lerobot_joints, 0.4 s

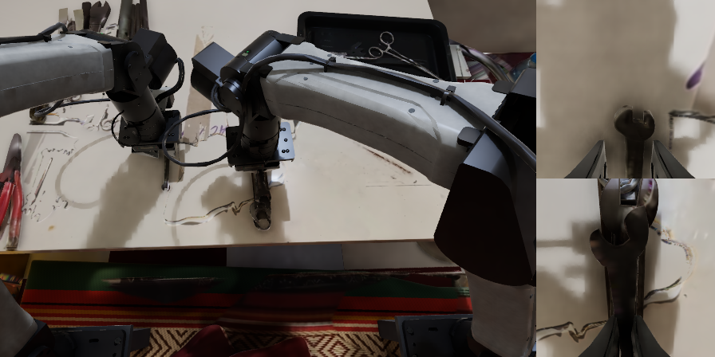R joints 48 128 107 -68 0 43, 295 4 60, 2 2 -100, 9 -100 -2, 11. L joints -20 119 82 -54 -1 -23, 355 195 13, -1 1 -100, 6 -100 -1, 29. Camera 59 2 557, 39 -2 -92, -3 -100 1
{"right_j1.pos": 47.8, "right_j2.pos": 128.0, "right_j3.pos": 107.2, "right_j4.pos": -67.7, "right_j5.pos": -0.2, "right_j6.pos": 42.7, "right_grip.pos": 11, "left_j1.pos": -19.9, "left_j2.pos": 119.0, "left_j3.pos": 82.0, "left_j4.pos": -53.7, "left_j5.pos": -0.8, "left_j6.pos": -23.0, "left_grip.pos": 30}

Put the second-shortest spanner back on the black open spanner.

{"right_j1.pos": 47.8, "right_j2.pos": 128.0, "right_j3.pos": 107.2, "right_j4.pos": -67.6, "right_j5.pos": -0.2, "right_j6.pos": 42.7, "right_grip.pos": 47, "left_j1.pos": -20.0, "left_j2.pos": 119.7, "left_j3.pos": 82.3, "left_j4.pos": -53.6, "left_j5.pos": -0.1, "left_j6.pos": -23.1, "left_grip.pos": 0}
